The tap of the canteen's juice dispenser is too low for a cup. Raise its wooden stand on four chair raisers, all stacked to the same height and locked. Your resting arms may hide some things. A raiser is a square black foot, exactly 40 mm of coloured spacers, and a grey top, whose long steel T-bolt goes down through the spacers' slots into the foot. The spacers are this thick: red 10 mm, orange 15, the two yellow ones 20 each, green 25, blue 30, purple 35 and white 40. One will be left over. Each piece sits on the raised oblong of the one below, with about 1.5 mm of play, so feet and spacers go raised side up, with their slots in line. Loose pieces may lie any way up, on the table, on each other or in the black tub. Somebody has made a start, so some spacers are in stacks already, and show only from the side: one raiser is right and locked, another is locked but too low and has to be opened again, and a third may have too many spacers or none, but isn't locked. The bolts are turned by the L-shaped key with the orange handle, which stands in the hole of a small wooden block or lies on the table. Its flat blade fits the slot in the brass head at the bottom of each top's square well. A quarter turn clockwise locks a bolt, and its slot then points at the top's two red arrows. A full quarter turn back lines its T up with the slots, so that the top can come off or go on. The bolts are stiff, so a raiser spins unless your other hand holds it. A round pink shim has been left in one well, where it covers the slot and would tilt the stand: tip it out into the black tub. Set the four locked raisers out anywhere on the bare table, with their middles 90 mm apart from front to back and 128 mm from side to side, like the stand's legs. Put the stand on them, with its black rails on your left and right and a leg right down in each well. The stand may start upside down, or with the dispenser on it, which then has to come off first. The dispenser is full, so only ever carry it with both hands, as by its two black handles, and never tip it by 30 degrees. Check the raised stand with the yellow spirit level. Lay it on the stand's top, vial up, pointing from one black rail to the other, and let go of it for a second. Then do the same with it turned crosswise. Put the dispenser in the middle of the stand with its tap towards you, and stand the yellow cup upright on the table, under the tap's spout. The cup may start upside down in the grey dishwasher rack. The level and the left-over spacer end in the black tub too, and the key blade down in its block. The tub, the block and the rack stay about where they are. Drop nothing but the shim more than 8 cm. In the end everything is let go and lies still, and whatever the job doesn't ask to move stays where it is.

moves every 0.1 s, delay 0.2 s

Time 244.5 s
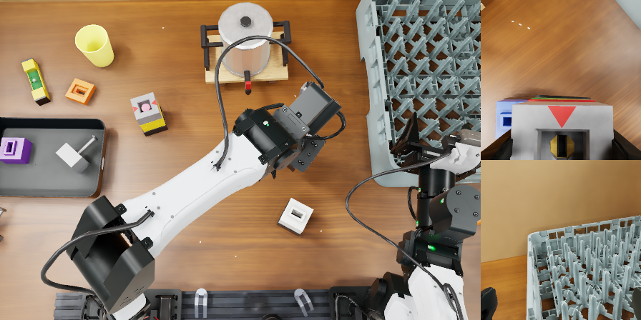C572 R587668326519504598598509481093 L519680318521590539587501451053

L452486474506459496490
L452491473507459496490
L451495476508457496490
L448498478509456497490
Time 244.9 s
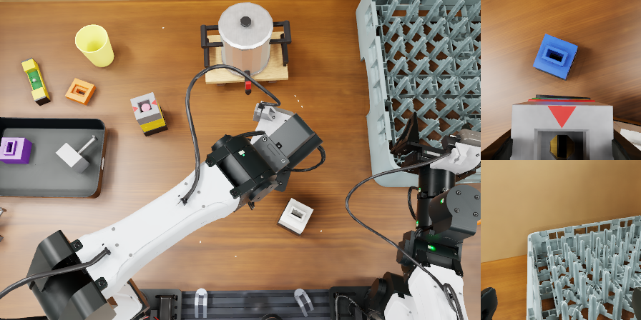C572 R587668326519504598598509481093 L505682307504591542598505481053

L451517496509460498490
L457534511509465498490
L474538526508477497490
L484534534507487498490
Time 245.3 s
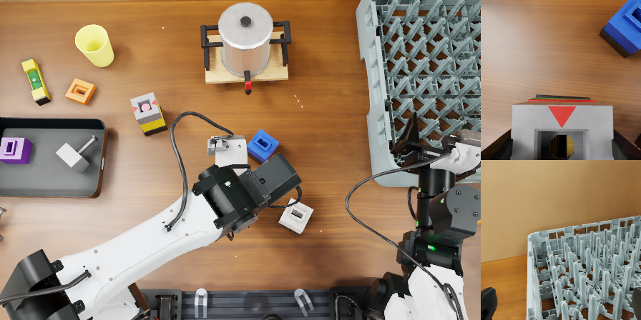C572 R587668326519504598598509481093 L487694300484590541597507522053

L500517534508495497490
L505504530508500497490
L506494521507502498490
L503491515506502500490
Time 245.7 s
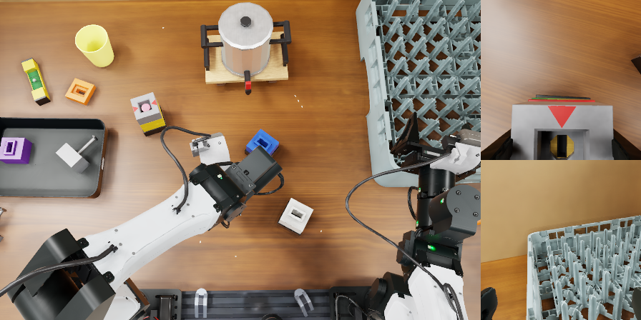C572 R587668326519504598598509481093 L486703308485588545595500530053

L501492510504501501490
L501491510504500501490
L502491511504500500490
L502490511504500500490
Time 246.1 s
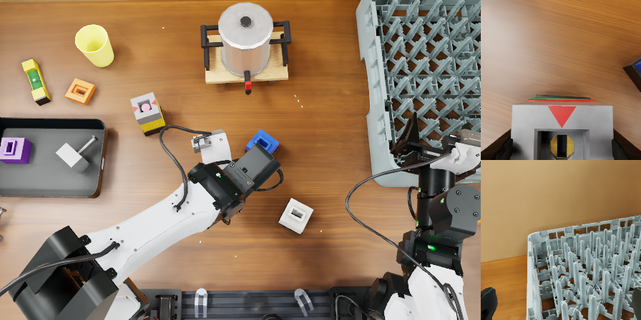C572 R587668326519504598598509481093 L486703309486588545596500529053

L502491511504500500490
L503491509504500500490
L504491508503500499490
L504492506
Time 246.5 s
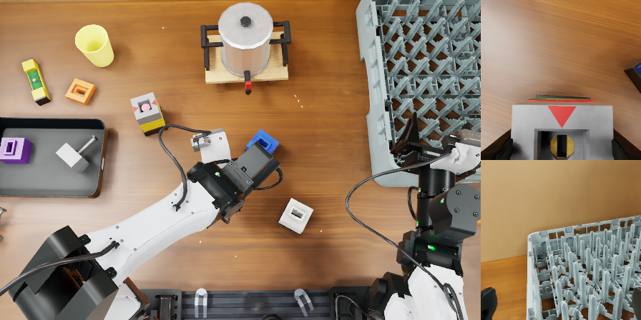C572 R587668326519504598598509481093 L486703310485587546596501529053

L503495504
L501498502
hold
hold
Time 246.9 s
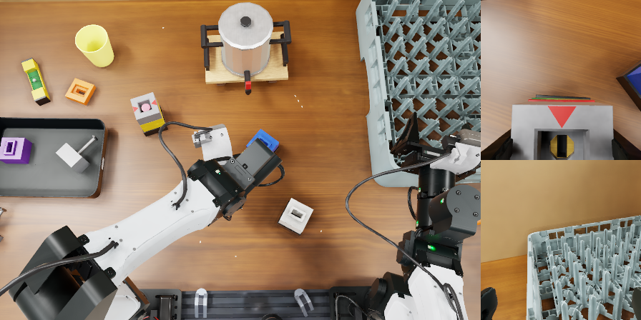C572 R587668326519504598598509481093 L487701311486587548596500529053

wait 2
L500511498500499501490
L498522496499499502490
L497522495499499502490
L494519492498499503490
L494514491
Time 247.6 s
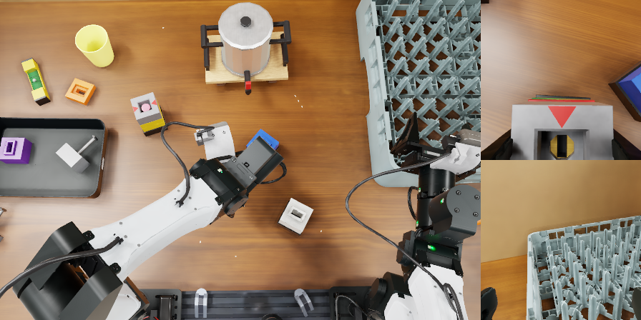C572 R587668326519504598598509481093 L489703313487586550596498529053

L495511493499499501490
L494511492
L493511491498499502490
L492511489497500503490
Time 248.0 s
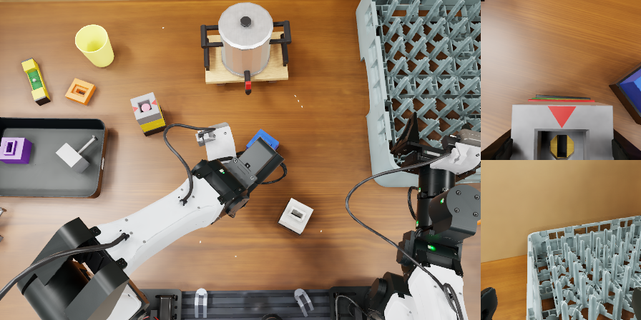C572 R587668326519504598598509481093 L489704314488585551596497529053

L493511489497500503490
L494508492
L496506494
L498505494
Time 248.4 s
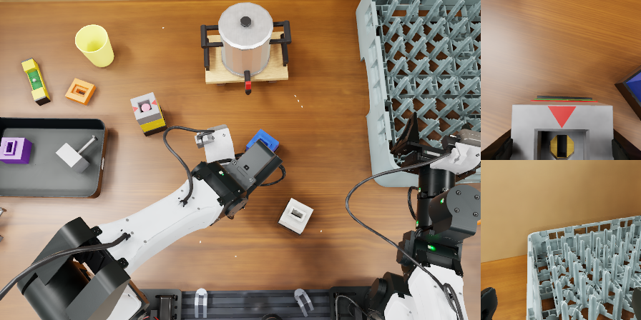C572 R587668326519504598598509481093 L488705313486585550595499530053

L499503496
L500502497
L501502497
L500502497
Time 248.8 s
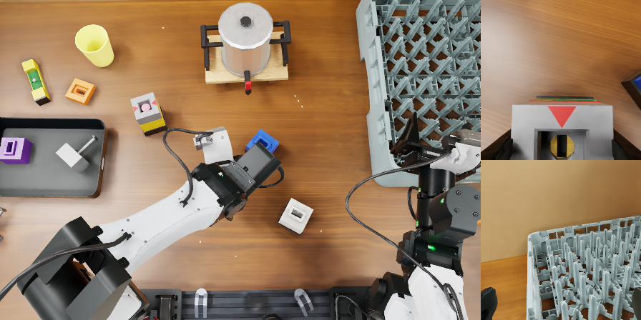C572 R587668326519504598598509481093 L487706312485585550595500530053

L500501497
L500502497
L501501498
L501501498
L501501498
L501501498
L501501499
L501501499
L501501499
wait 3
R505493494499504503460 L501501499500500499540
R510486488499508506460 L501501499500500499540
R518485482496514510473 L500498501501499500523
R525487480493519514491 L500495505
R530502478488523517495 L506478501504500498500
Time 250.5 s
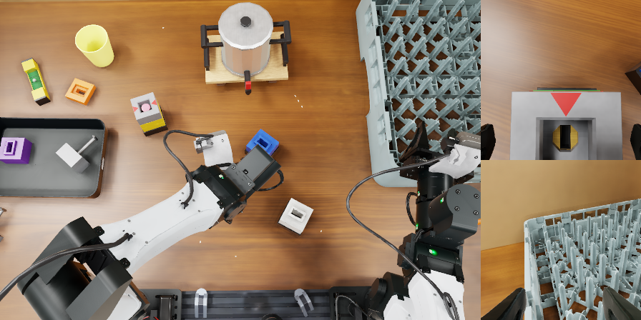C572 R589671322524518595595513473048 L487708310486587547596500529091

R532508478487524518500 L513461497506501496500
R533512477486525518500 L515453494507500495500
R532513478486525518500 L515452496507499494500
R530514478486525518500 L506468496504497498500
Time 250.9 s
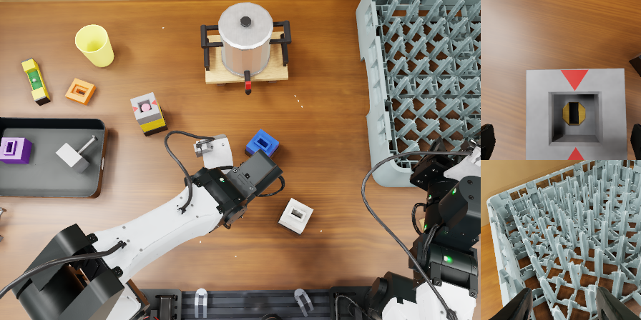C572 R596677314537543583585520452045 L488701306487587547596500527091

R529514477486525517500 L500480497502496501500
R528513476486524517500 L500487501503496500500
R527512477486523517500 L503489506505497499500
R526513478486523517500 L504489508505498498500
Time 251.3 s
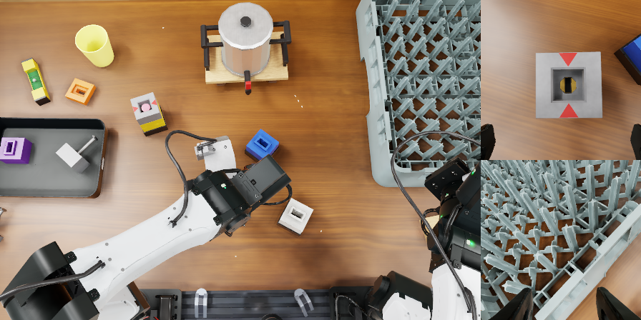C572 R606688304543572555563520425045 L488696302484588545596502529091

R524513479486522516500 L504490508505499498500
R523515478486521516500 L504490508504499498500
R522514478486521515500 L504490508504499499500
R519512479487519513500 L504490507504499498500
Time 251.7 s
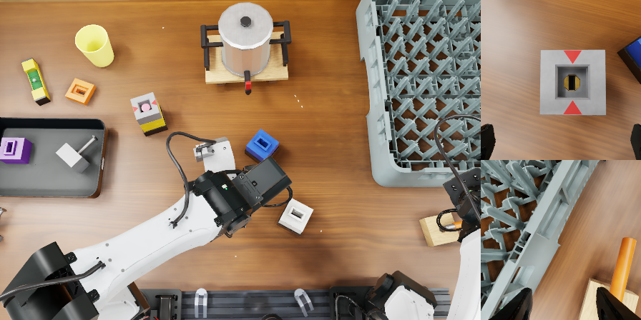C572 R612696295535590526540510409045 L488696303484587546596502530091

R516511481489517511500 L502493505503500499500
R511505485492513507500 L501497502
R507502488494509504500 L501498502
R506498493497506501500 L501499501
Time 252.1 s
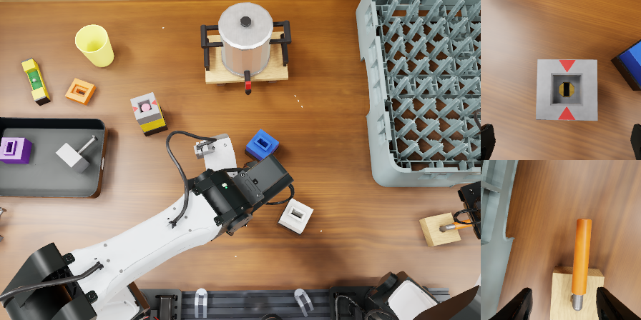C572 R615700288525596508525502403045 L489694304484586548595501530091

R506497497499504499500
R506496499500503498500
R505496499500503498500
R505496499500503498500
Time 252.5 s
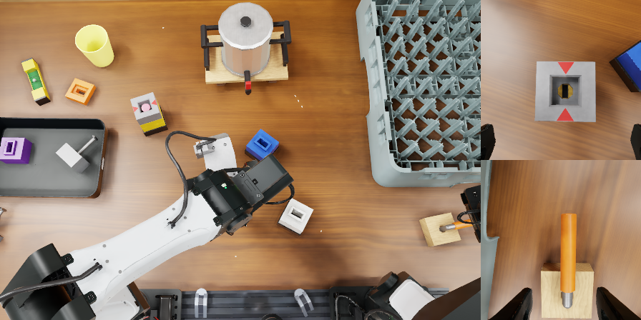C572 R615701287523597505522500402045 L489694304485586549595500530091

R505496499500502498500
R505497499
R503498499
R502499500
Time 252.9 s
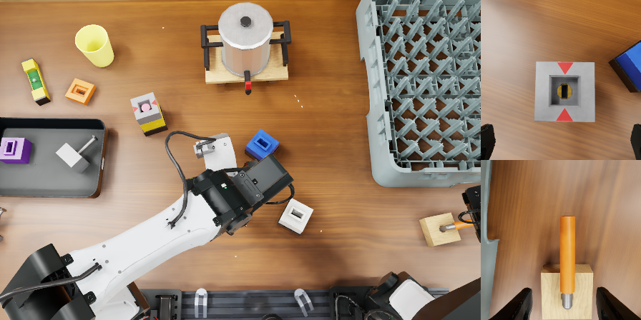C572 R616700287524597505521500402045 L489694304485586549595500530091

hold
hold
hold
hold
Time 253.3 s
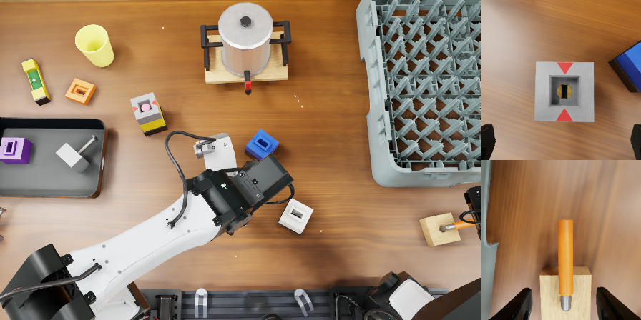C572 R617700287525597505520500402045 L489694304485586549595500530091

R499518496498500502500
R497535491496499505500
R498545490496498505500
R497546490496497505500
R500534497499496503500
R499525500499496502500
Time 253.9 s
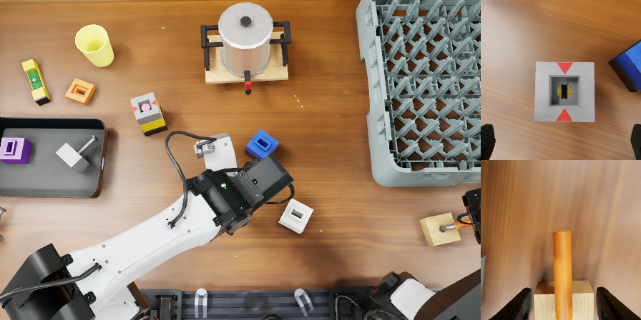C572 R621710286525597504519499402045 L489694304485586549595500530091

R498517501500496502500
R497513501501497501500
R495511499500497502500
R492511496499497503500
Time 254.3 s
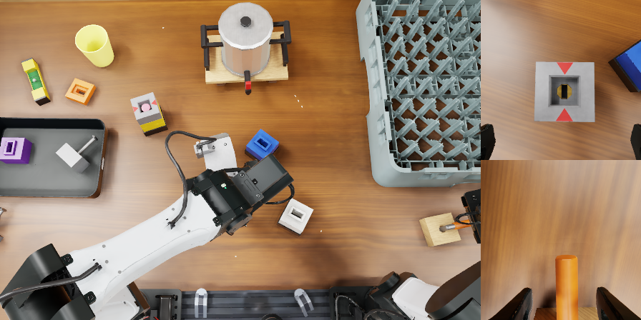C572 R623713288528596506520500402045 L489693304485586549595500530091

R490511495499497504500
R490510496499498503500
R490510496499498503500
R490510496499498503500
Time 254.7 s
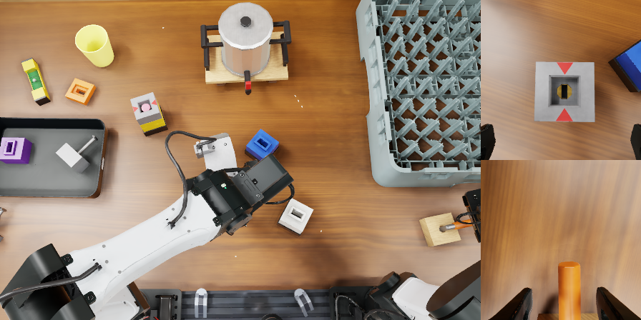C572 R623713288528596506520500402045 L489693304485586549595500530091

R492507498500498503500
R495504500
R497502501
hold
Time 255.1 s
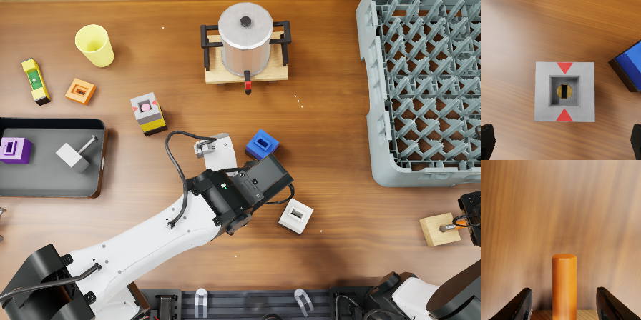C572 R621715287525597506521500402045 L489693304485586549595500530091

hold
hold
hold
R501499500500500500462
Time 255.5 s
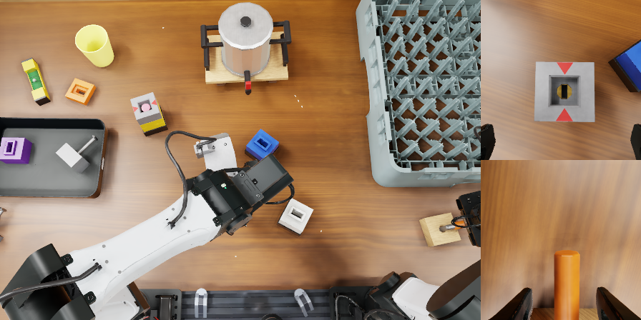C572 R621716287525597506521501402045 L489693304485586549595500530091

R501499500500500500462
R501499500500500500483
R501499500500500500493
R501499500500500500493
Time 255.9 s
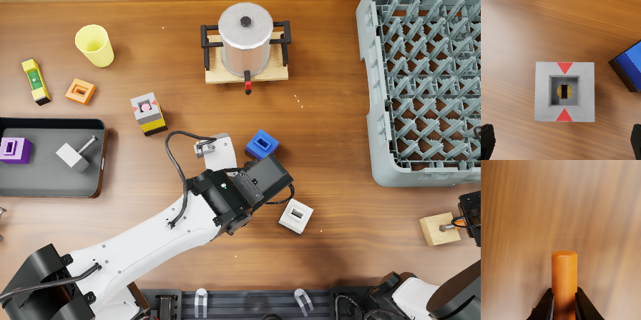C572 R621716287525597506522500402015 L489694304485586549595500530091

R501499500500500500493
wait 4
R501499495499508500490
R502499490499517500490
R502499485499528499490
R503498481500535499490
R502498479500540498490
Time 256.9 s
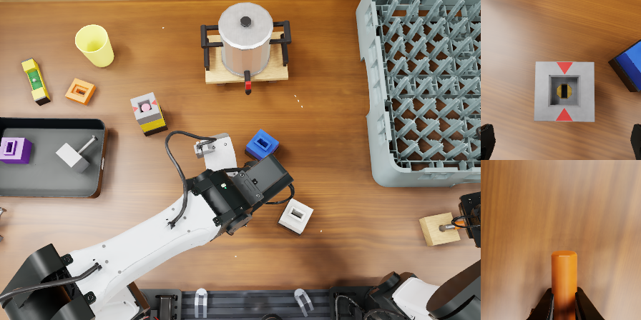C572 R621716286524597503512501401015 L489694304485586549595500530091

R500498478500542498490
R498498479499543498490
R496498479499543497490
R495498481500543497490
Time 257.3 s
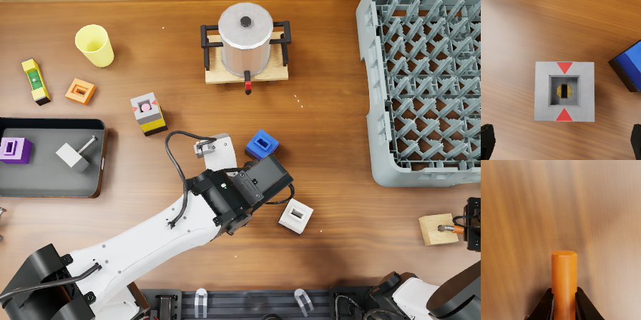C572 R620716279522597493475499403015 L489694304485586549595500530091

R494498482500544497490
R491499484500544497490
R490499486500544496490
R490499490500540496490
